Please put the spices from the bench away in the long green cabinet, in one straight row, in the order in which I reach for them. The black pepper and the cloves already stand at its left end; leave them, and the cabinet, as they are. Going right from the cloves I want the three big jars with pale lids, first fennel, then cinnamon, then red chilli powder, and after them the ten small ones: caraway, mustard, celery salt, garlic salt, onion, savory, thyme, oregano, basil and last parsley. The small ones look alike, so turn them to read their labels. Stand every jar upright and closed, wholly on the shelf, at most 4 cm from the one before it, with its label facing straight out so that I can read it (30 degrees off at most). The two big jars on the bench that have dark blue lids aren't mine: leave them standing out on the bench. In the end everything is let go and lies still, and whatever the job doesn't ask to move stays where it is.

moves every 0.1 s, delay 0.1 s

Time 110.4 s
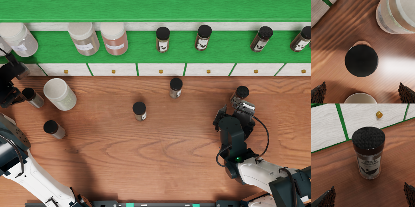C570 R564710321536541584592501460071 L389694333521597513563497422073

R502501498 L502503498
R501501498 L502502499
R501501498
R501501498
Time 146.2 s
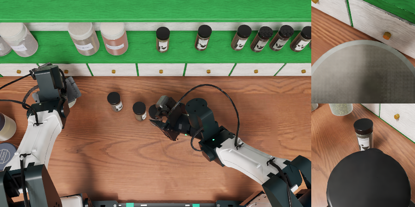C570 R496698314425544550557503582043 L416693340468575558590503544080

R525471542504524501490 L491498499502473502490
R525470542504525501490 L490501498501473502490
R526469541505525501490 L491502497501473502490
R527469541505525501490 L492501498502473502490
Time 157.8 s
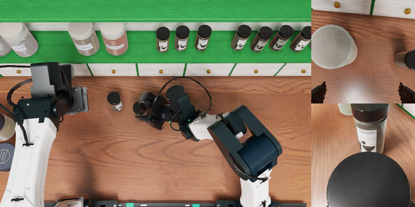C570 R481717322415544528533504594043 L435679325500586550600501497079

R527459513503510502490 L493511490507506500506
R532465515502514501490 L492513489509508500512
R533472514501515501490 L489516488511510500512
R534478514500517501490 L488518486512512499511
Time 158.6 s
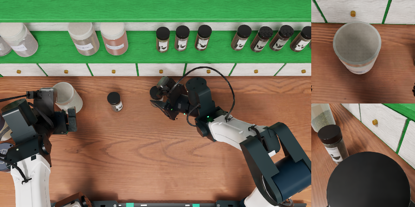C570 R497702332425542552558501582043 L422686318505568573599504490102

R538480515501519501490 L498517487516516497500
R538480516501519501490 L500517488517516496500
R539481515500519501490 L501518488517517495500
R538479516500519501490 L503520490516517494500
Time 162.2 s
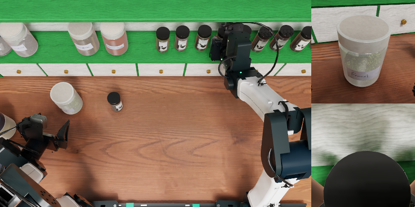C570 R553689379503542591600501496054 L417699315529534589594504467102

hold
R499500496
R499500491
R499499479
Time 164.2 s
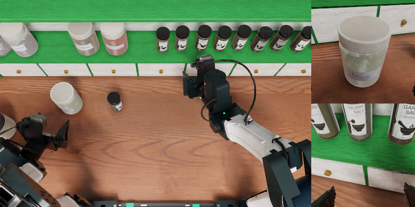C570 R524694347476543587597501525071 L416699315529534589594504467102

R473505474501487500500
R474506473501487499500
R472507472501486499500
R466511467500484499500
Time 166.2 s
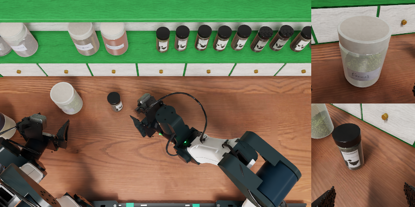C570 R480708320435542563570501571071 L416699315529534589594504467102

R487501497501494501500
R488501500501495501500
R489501501501496501500
R489501500501496500500
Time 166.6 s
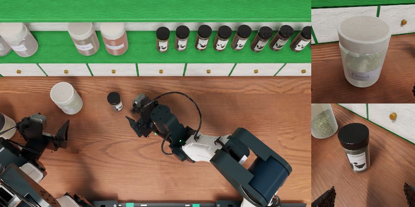C570 R477710321434542562569502572071 L416699315529534589594504467102

R490501500501496500500
R490501501502496501500
R493502500501496500500
R495501498501496500500
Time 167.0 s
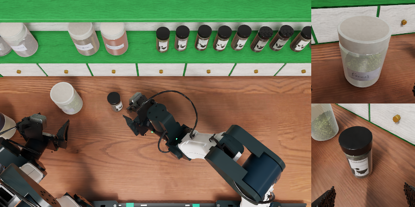C570 R474711322434542562569502573071 L416699315529534589594504467102

R496498497501497500500
R497499496501497500500
R497499496501497500500
R498499497501497500500
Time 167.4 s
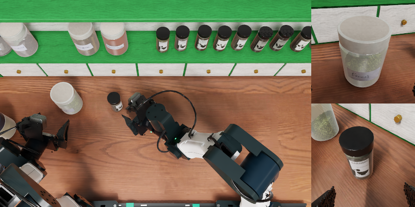C570 R474711322433542562569501573071 L416699315529534589594504467102

R498499497501497500500
R499499497
R499500498
hold
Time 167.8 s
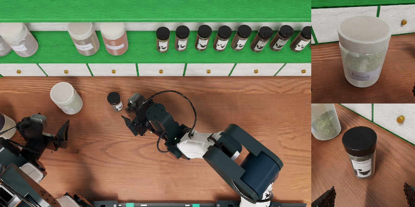C570 R473710322432541561567501574071 L416699315529534589594504467102

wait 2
R501501499
R502501499
R502501499
R502501499
R502501499
R499503501 L501501504500499500500
R496504502 L503503509500498500500
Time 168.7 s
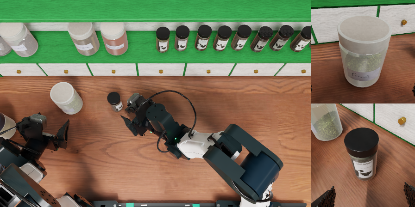C570 R473710322432541560566501575071 L417698316530533589594505467102

R489508507 L506507518499495500500
R482509511499501500500 L508514522497491497500
R476507516 L509520524495489494500
R476505518501503501500 L507525522493487491500
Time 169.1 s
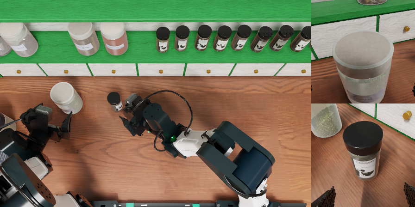C570 R469714324431542559566501576071 L420698325528530591594513467102

R484504514500503501500 L502523512493488491500
R487505513500503500500 L498518511494489493500
R489504514500503500500 L497514512496491496500
R487504515500503501500 L498511514497494497500
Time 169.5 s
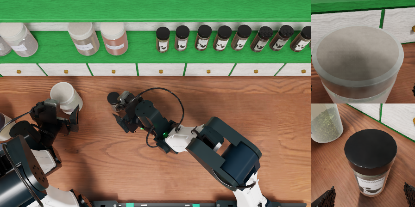C570 R464716327431542559565501576071 L422703330524533591596507473102

R490504513500503501500 L496507514498494498500
R492503511500503500500 L495504512500495499500
R493502510500503500500 L496504510500496499500
R492500510500503500500 L497505508499496498500
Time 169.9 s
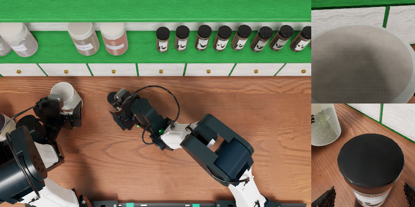C570 R462718329431541559565501576071 L423705335522534591596506474102

R493501510 L497504508499496498500
R493502509 L497503509500497499500
R494502509 L497504508500497499500
R496501508 L497503505500497499500
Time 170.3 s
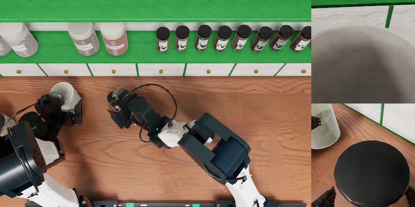C570 R460719330431542559565501576071 L423706337522534591597506475102

R497500506 L497502502499497499500
R498499506 L497501501500497499500
R498499506 L497500501500497499500
R498499505 L497501500500497499500
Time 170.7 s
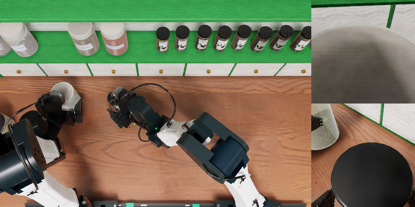C570 R459719331432542560566500575071 L423707338522534591597506475102

R499500503 L497501500
L498502500
L499502499
hold
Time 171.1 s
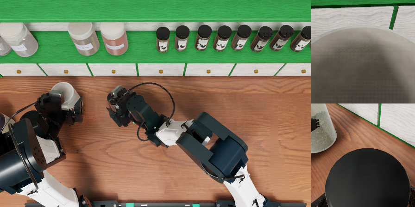C570 R459719332433542561567501574071 L422707338520534592597506477102

hold
hold
hold
R500500499500500500460 L501501499499501500465
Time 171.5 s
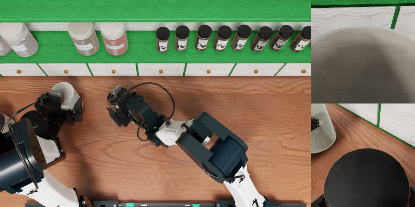C570 R459718332433542561567501574071 L422706338519534592597505478102

R500500499500500500460 L501501499499501500465
R500500500500500500480 L501501499499500500483
R500500500500500501490 L501501499499500500488
R500500500500500501490 L501501499499500500488
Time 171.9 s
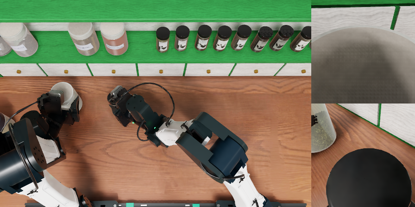C570 R459719332433542561567501574043 L422706338519534592597505478080

R501500500500500500490 L501501499500500500488
R501492500 L500494499
R501483500 L500488499
R507464507500506500490 L499471502
R513445513501512501490 L497455506502498501490
R518432524503519503490 L492437516505496503490
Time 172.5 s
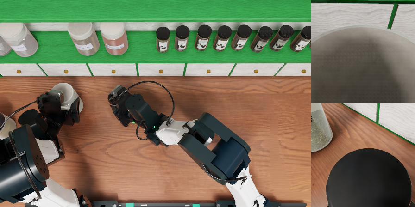C570 R462718331438549561570500571043 L423705336521541589598499478080

R520422533506524506490 L486422527509494505490
R515434528507519507490 L486434526511495505490
R520441529507520507490 L485437526510493505490
R527447530505523504490 L486440525507492503490
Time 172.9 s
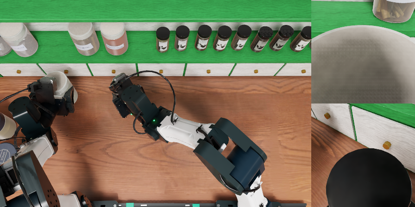C570 R465704338449546572582500558043 L421691341516541590598502482080

R533443535505526504490 L484430532508490503490
R526443531507521506490 L485435528511492504490
R528438532508522507490 L484435529510492504490
R531442531506524505490 L486449527507492502490
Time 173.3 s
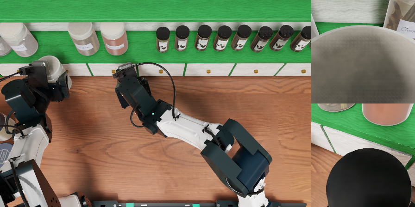C570 R471696344465547581591498541043 L418679349509541591599502489080

R534441534506527505490 L487450532508492503490
R528445529508522506490 L489460526508494503490
R528450529508521506490 L489476526505495501490
R530459528506521504490 L490484529504495501490
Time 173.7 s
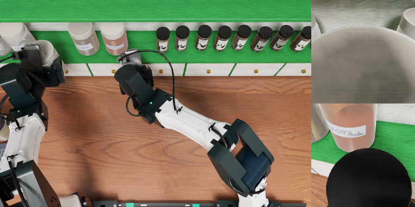C570 R477687352482546587598498522043 L415670356503538592600505494080

R531467534505522503490 L491487535504496501490
R530477539505522503490 L492489535505497501490
R526497539503518501490 L492491535506497501490
R521509537502513500490 L493491535506498501490
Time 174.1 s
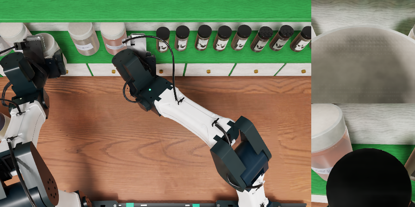C570 R482680362497543590600500504043 L414674365502540591600504496080

R517510537502508500490 L494490536506498502490
R514506537502505500490 L494487537507498502490
R511501538502504501505 L494489536507499502490
R508499537502502501500 L494491535506499501490
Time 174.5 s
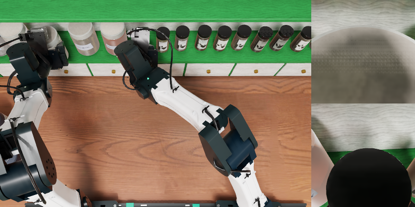C570 R485686373503543590600500496043 L414676375501539592600505497080

R507504527 L495497527505499501490
R507510518 L496503520504498500490
R501506509 L496502513503498500490
R496500503 L497502510
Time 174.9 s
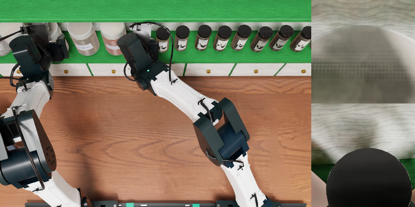C570 R485689378504542591600501496043 L413676380501536593600505497080

R497500502501499499515 L497502507502499500516
R499499502500500499515 L497502507502499500516
R501499502500500499510 L497501506501499500511
R502499502 L497498506
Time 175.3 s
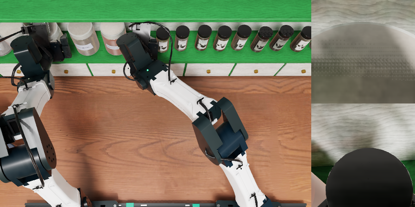C570 R485689379504542591600501496057 L413678381501537593600505497095

R502499502 L498494505
R502499502 L498493504
R502499502 L499495503
R502499502 L499497502
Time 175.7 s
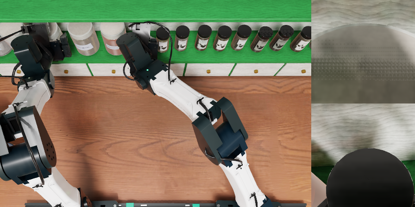C570 R485689379504542591600501496057 L413677382500536593600505498095

R501499497 L500499497
R500500493 L500500493
R501499483 L501499483
R502498474 L501499473
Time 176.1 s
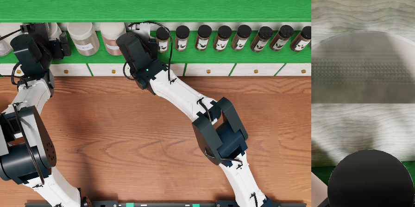C570 R485690379504542591600500496057 L413677382500535594600506498095

R502491465 L502496463
R501476464503501502500 L501485462
R502468475505502504500 L500483471
R505469479504503504500 L498485473
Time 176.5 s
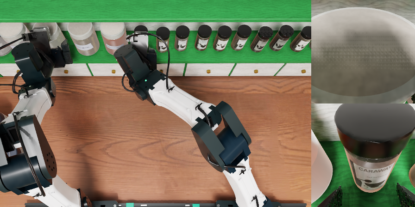C570 R483691369503544590600497498057 L414675374499536593600505499095

R507476480503503503500 L499491473
R507481478502502502500 L500493472
R506483480502502502500 L500493477
R505482482502502503500 L500495478
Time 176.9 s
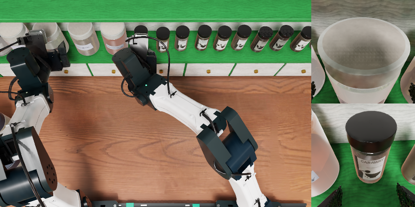C570 R484688365503543590600498497057 L414672369499534594600506499095

R506483484502502503500 L500498479
R506483484501502502500 L501498479
R506483484 L501497480
R506483484502502502500 L501497480
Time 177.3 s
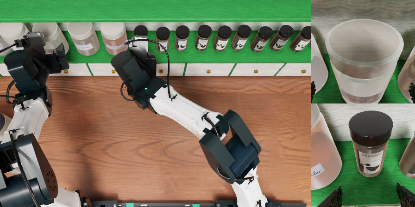C570 R484686362504543590600498497057 L414671367499534594600505499095

R506484484502502502500 L500498480
R507486487502502502500 L500500482
R506487490502502502500 L500501485
R507488492501502502500 L500503486
